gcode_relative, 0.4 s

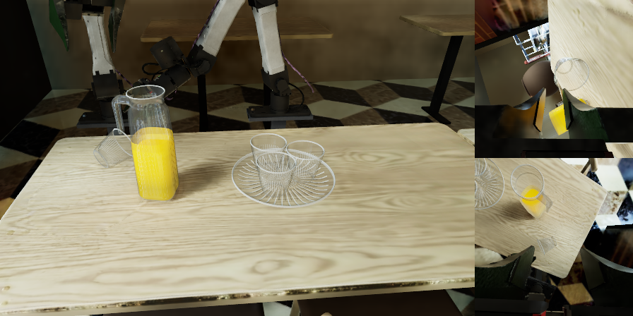R 286 -201 316, 69 20 -70, 41 -90 15, 86. L 180 -169 107, 41 -80 -44, -2 47 -88, 32. Camera 1065 38 500, -85 7 -53, 9 100 0

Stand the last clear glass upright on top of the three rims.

T1 G91 G1 X0.0 Y0.0 Z0.0 A0.0 B0.0 C0.0 S87.0
T2 G91 G1 X14.3 Y-17.0 Z-7.8 A-0.1 B0.0 C-2.0 S31.8
